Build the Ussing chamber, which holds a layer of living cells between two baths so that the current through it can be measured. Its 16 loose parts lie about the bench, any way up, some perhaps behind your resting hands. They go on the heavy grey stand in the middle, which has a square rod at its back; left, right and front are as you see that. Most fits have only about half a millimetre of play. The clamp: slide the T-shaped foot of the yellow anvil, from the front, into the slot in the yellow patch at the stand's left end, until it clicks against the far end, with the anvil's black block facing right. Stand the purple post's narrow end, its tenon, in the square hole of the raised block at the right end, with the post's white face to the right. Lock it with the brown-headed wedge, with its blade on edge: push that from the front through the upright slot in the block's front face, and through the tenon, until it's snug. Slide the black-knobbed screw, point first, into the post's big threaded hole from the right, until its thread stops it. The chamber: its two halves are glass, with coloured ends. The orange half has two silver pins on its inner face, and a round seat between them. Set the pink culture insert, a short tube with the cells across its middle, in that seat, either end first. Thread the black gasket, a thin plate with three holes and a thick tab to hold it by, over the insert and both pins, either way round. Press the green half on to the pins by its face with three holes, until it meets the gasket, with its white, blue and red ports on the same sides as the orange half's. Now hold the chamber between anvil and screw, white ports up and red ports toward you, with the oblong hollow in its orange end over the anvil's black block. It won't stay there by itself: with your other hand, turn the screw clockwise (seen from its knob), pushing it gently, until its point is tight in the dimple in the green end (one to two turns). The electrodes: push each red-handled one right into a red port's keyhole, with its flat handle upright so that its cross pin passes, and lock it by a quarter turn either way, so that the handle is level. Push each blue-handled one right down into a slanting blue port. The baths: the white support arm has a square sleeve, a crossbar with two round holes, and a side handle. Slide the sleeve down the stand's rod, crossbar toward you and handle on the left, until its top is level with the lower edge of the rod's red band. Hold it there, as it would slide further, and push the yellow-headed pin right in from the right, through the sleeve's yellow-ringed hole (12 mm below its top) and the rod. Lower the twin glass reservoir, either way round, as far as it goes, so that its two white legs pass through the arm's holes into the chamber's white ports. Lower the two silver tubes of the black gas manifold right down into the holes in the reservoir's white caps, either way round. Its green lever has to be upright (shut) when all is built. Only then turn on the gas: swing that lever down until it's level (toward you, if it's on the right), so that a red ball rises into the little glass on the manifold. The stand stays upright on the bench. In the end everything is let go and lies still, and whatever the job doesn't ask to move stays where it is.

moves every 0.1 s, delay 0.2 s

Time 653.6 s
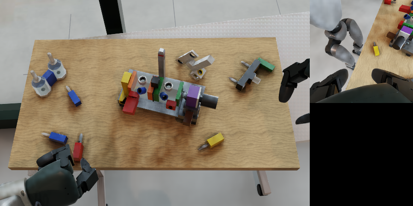C563 R553642316440572466465515593040e577631267 L456669303507568573600499491032e421615264

L498504495497499500505
L498504495497499500505
L498504495497499500505
L499503496497499500505
L499502497
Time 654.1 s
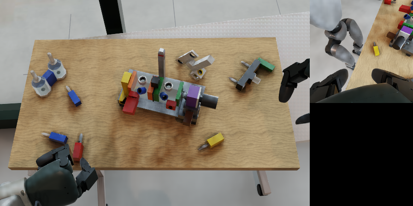C563 R553642316440572466465515593040e577631267 L455669303507568573600499492032e421616264

L500502498
L500501498
hold
hold
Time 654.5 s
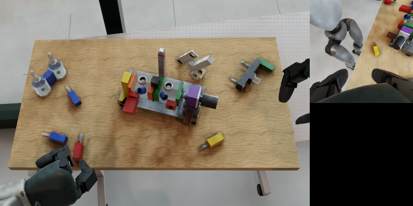C563 R553642316440572466465515593040e577631267 L455670302506570571600499492032e421616264

hold
hold
L500507507501499500500
L500513514
L498510514
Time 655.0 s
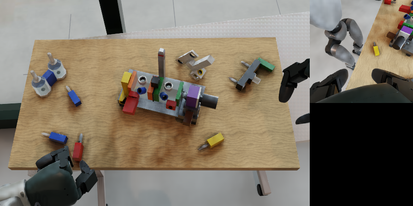C563 R553642316440572466465515593040e577631267 L456671302507570571600498492032e422616264

L497507514
L498508513
L499507511
L498503508
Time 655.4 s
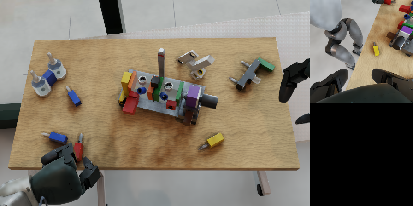C563 R553642316440572466465515593040e577631267 L456675306507570571600498493032e423620268

L499501505
L499500503501500501488
L499500503501500501488
L500500502501500501471
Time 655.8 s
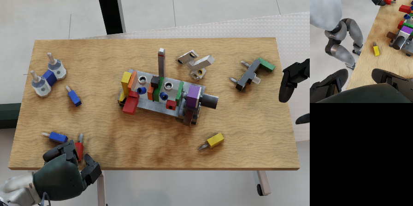C563 R553642316440572466465515593040e577631267 L456676308506570571600498493032e423621269

L500500502500500500474
L501500501500500500485
L501500500500500500491
L501500500500500500491
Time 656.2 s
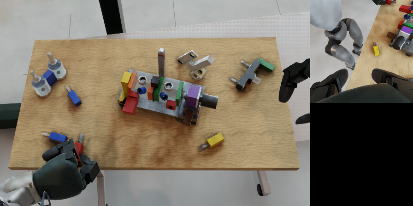C563 R553642316440572466465515593040e577631267 L455676308505569572600499494013e423621269

L500500501500500500491
L500496501
L500491500
L501485500
L502482499
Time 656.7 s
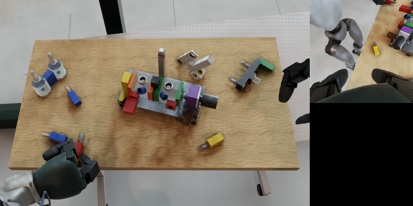C563 R553642316440572466465515593040e577631267 L455675309504570572600499495013e423620269

L502488499
L502494498
L501498499
L500498500
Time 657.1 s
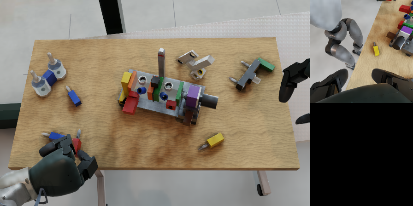C563 R553642316440572466465515593040e577631267 L455671308505570571600499494013e422617267

L500498500
L500498500
L500498500
L500498501
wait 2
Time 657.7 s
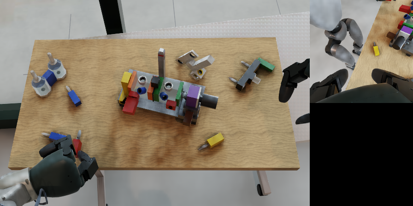C563 R553642316440572466465515593040e577631267 L455671308505570572600499494013e422617267

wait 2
L505498500500501500491
L510497500
L524493500499503500491
L534491500499504500491
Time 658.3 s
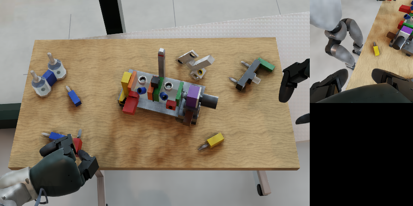C563 R553642316440572466465515593040e577631267 L457669309505569572600499494013e423616268

L551487500499506499491
L561485500499507499491
L566482502499507499491
L566482503499506500491
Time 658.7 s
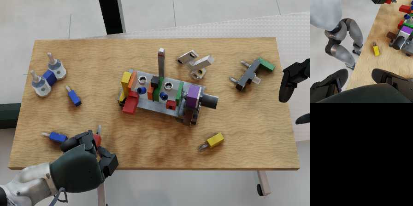C563 R553642316440572466465515593040e577631267 L475665310510570571599498487013e426617274

L558486506499505500491
L551489508500504500491e523511528
L537494513500502499491e520510521
L528497517501502499491
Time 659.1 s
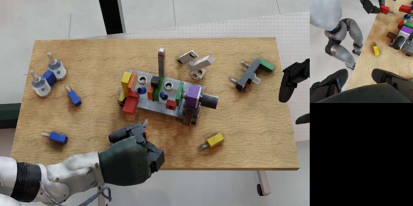C563 R553642316440572466465515593040e577631267 L494661310515570569598498480013e432619283

L516501516
L508501514
L503499509
L503498505
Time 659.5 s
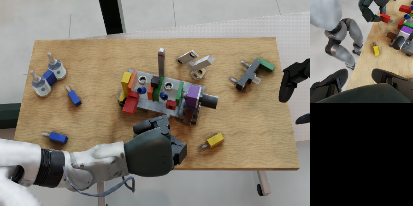C563 R553642316440572466465515593040e577631267 L501662315517571569598498478013e437622288

L503497503
L503497502
L503497502
L503497502
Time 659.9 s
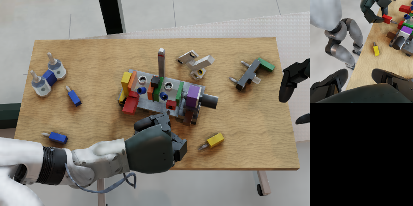C563 R553642316440572466465515593040e577631267 L501662316517570569598498478013e438622288

L502497502
L501498501
hold
hold
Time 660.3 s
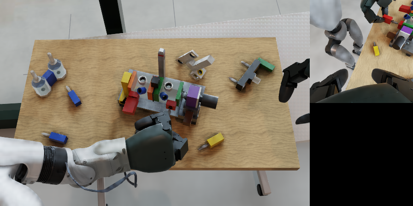C563 R553642316440572466465515593040e577631267 L501662316517570569598498478013e438622288

L501499500499500494491
L500499500497500487491
L499499501495500482491
L498499502495499481491
L498498503495499481491
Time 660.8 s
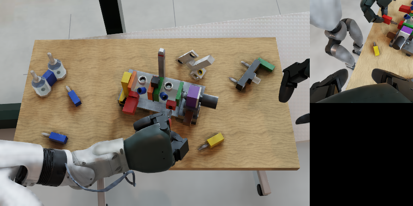C563 R553642316440572466465515593040e577631267 L501661315528570566596482478013e437625287

L498498502495499481491
L499499502497499488491
L499499502499499494491
hold
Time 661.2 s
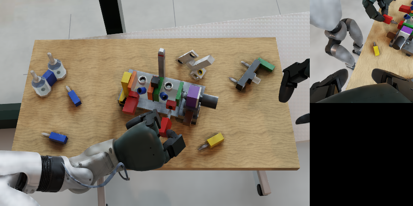C563 R553642316440572466465515593040e577631267 L501661316540567562591464480013e436628285

hold
hold
L499502499
hold
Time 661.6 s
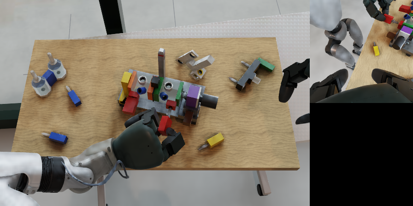C563 R553642316440572466465515593040e577631267 L501660316541566563590462480013e436629285

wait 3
L500500501
L501499502
L501500503
L502499503
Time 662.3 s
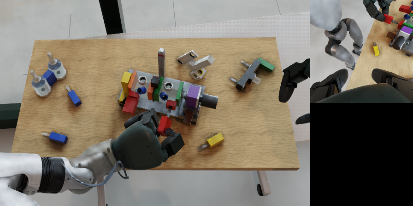C563 R553642316440572466465515593040e577631267 L501661317541566563591462481013e436629285

L502498504
L503498505
L503498506
L503498506
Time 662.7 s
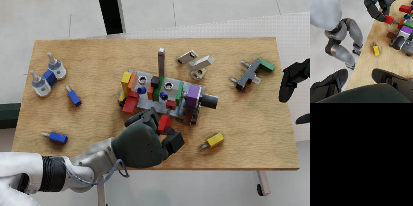C563 R553642316440572466465515593040e577631267 L501661318541567562591462481013e436629285

L502497504
L501497502
L501497501
L501497501
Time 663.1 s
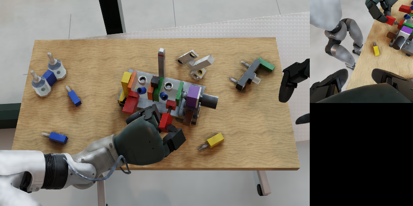C563 R553642316440572466465515593040e577631267 L501661319541567562591462481013e437629286

L501497501
L501498501
hold
hold
hold
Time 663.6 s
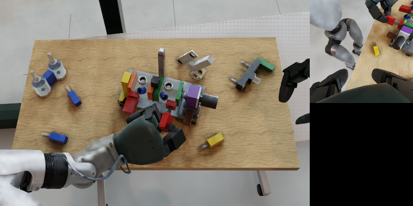C563 R553642316440572466465515593040e577631267 L502661319541567562591462481013e437629286

L501499502502500506491
L501500502504500511491
L501501501506500517491
L502501500506500520491
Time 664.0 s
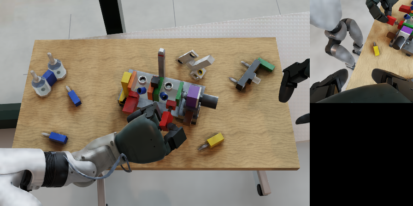C563 R553642316440572466465515593040e577631267 L502661320535568564594471480013e438627287

L502502499506500521491
L501502498505501521491
L501502499503501513491
L501502501501501506491
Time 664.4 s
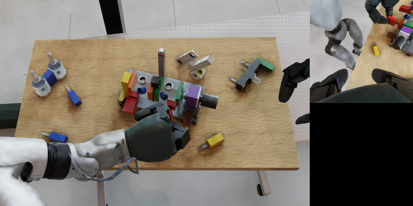C563 R553642316440572466465515593040e577631267 L503661320519570569598493480013e439623289

L502502502
L502502503
L502501504
L502500505
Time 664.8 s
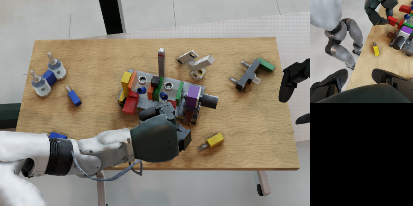C563 R553642316440572466465515593040e577631267 L503661320516570569598499479013e440621290

L503499506
L503499507
L502498507
L501497505
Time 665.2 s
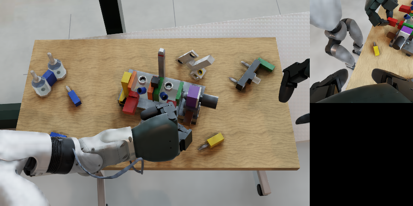C563 R553642316440572466465515593040e577631267 L504662321517571568597499477013e441621291

L501496505
L501497504
L500497504
L500497504
L500497503
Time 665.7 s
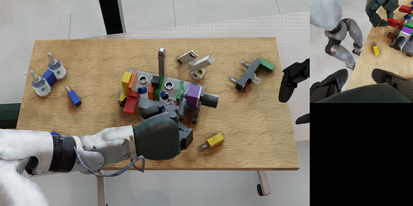C563 R553642316440572466465515593040e577631267 L504662321517571568597499477013e441621291

L500497503
L500497502
L500498502
L500498502
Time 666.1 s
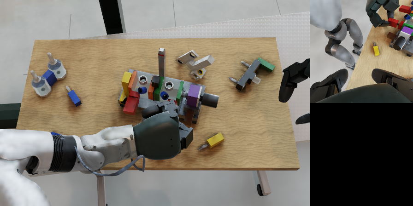C563 R553642316440572466465515593041e577631267 L504662322517571568597499477013e442621291

L500498502
L500498501
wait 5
L500500500503500508491
L500501500504500515491
L500502498506500521491
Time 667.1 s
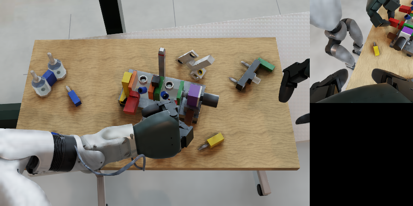C563 R553642316440572466465515593041e577631267 L504662322515571569598501479013e442620292

L499505496505500523491
L499506496505500524491
L498507496504501524491
L498507496502501517490
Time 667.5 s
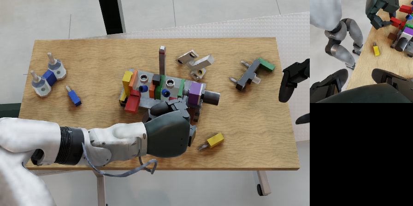C563 R553642316440572466465515593041e577631267 L505661323497566575595526481014e446616294

L497507496500502509490
L497507496499501505490
L498506497499502504490
L498506497499502504490
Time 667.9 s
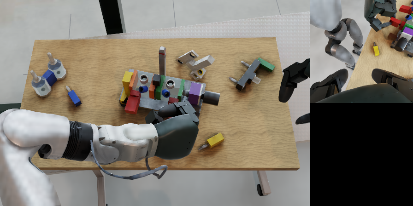C563 R553642316440572466465515593041e577631267 L505661323490563577591537482015e449613295

L498506497499502504490
L498505497499501503490
L498505498
L498505498
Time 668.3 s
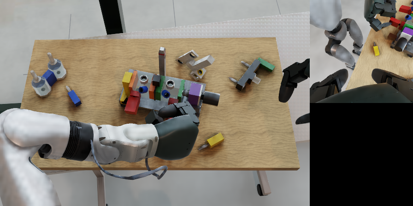C563 R553642316440572466465515593041e577631267 L505662323489562577591538482015e449613295

L498505498
L498504498
L498504498
L499504498
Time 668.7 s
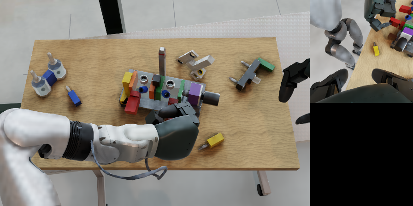C563 R553642316440572466465515593041e577631267 L505662323489562577590539481015e448614295

L499504498
L499503498
L499503499
L499503499
L499502499
L499502499
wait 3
L499501499498500492490
L499501499496501485490
L500499500495500479527
L501496502496500478527
L503492505497499476521
L505485508500499473514
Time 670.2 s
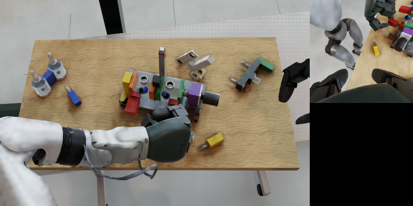C563 R553642316440572466465515593041e577631267 L503666320501571571595522477022e445618293

L504485508500499473510
L503485508500499474508
L503485509500499474507
L502485509499498475506
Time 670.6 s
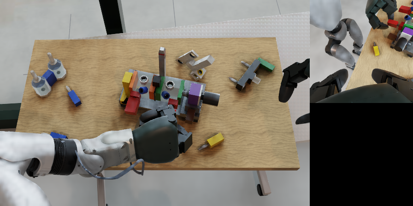C563 R553642316440572466465515593041e577631267 L503665321523572565597490478031e441625290

L502485509500498477505
L501485509501498479505
L501487508502498485505
L501487508503498492505
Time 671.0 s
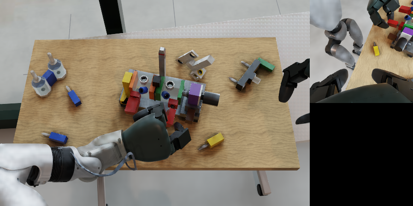C563 R553642316440572466465515593041e577631267 L503664321537569562593468480031e439629288

L501487507504498496505
L501489506504499497505
L501489506504499497505
L501488506504498497505
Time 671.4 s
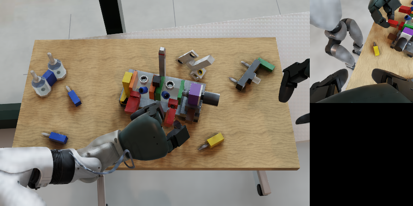C563 R553642316440572466465515593041e577631267 L503664321540568561591464481031e439631287

L501490506504498498505
L501494503503499498505
L501497501501500499505
L501498500500501499505
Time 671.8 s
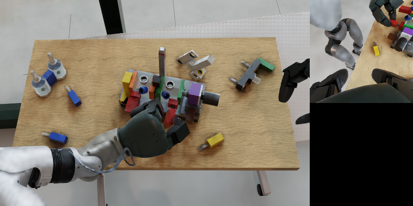C563 R553642316440572466465515593041e577631267 L503662323540565565591462481032e439630287

L501500499500501500505
L500500499500500500505
L500500500500500500505
L500500500500500500505
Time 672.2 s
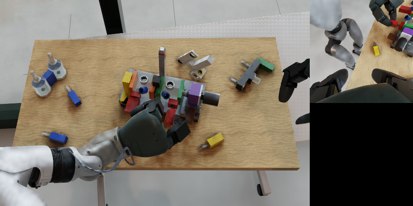C563 R553642316440572466465515593041e577631267 L503661323541564564590462480032e439630287

L500500499506499503505
L500500498513499506500
L500501496518499509500
L500501496519499509500
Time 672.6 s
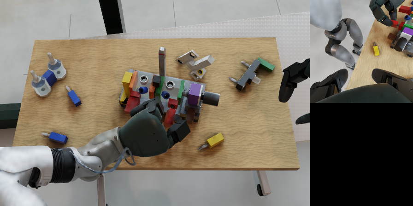C563 R553642316440572466465515593041e577631267 L503661323538562569592466480032e440631288

L499501496519499509500
L498501497519499509500
L499503498519499510500
L500504499519499510500
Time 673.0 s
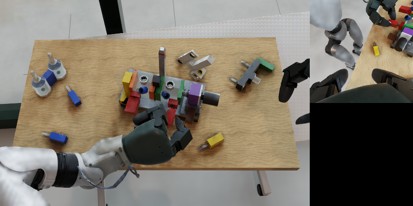C563 R553642316440572466465515593041e577631267 L503661322531546583595483474032e442632288

L500504500519499509500
L499504500519499509500
L499505500519499510500
L499506499518499510500
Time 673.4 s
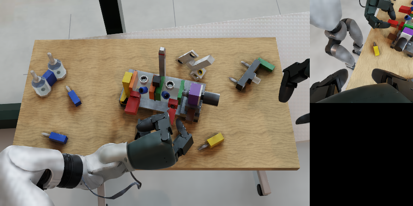C563 R553642316440572466465515593041e577631267 L504662322526531591596497474032e444633290

L499506499512499507466
L497505498505500504466
L494506499500499502479
L498506498499500502490
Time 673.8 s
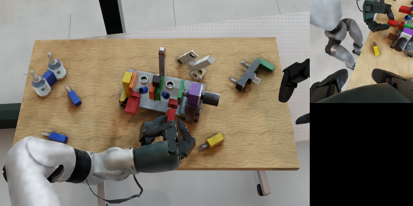C563 R553642316440572466465515593041e577631267 L505662322523517596597508475014e448632292

L498506498499500502490
L498506498499500502490
L498505498496500496490
L499504497492501490490
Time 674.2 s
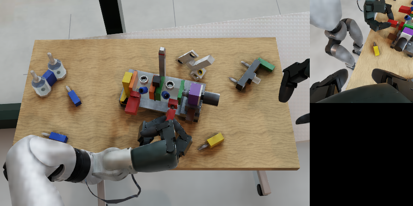C563 R553642316440572466465515593041e577631267 L504662322523517596597508475014e448633292

L499503498493500491490
L499502499496500495490
hold
hold
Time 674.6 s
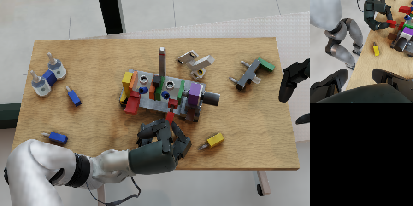C563 R553642316440572466465515593041e577631267 L504663321526521594596499474014e448634291

hold
hold
hold
hold
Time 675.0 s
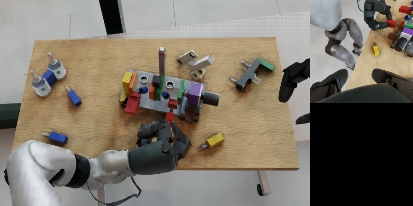C563 R553642316440572466465515593041e577631267 L504663321526521594596498474014e448635291

hold
L500498502496499499490
L501497502492500499490
L501496501489500499490
L501495501488500499490
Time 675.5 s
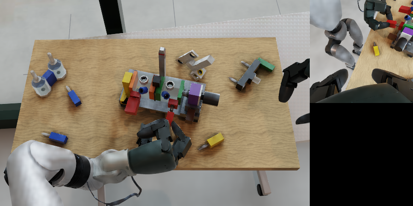C563 R553642316440572466465515593041e577631267 L504663321526526593596496474014e448633291

L501497502492500499490
L501498502496500499490
L500499502
hold
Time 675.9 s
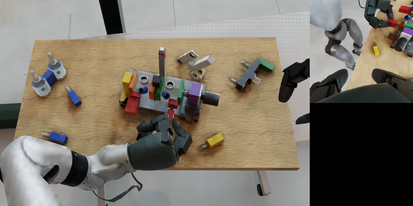C563 R553642316440572466465515593041e577631267 L504662322526534590596492475014e447631292

hold
hold
L500499502499500499490
L501499503499500497490
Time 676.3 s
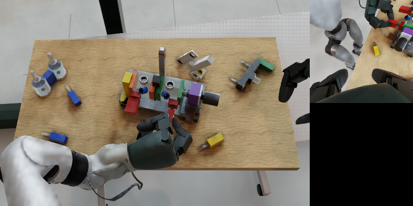C563 R553642316440572466465515593041e577631267 L504662322527534590596492475014e447631292

L501499503499500496490
L501499504500500496490
L501499503
L502499503500500500490
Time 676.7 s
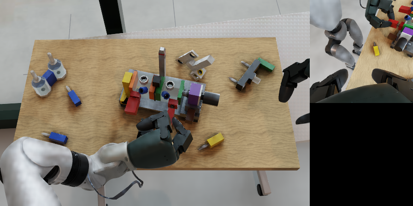C563 R553642316440572466465515593041e577631267 L504661323528534590596488475014e447632291

L502499504
L502499504
L502499504
L502499503
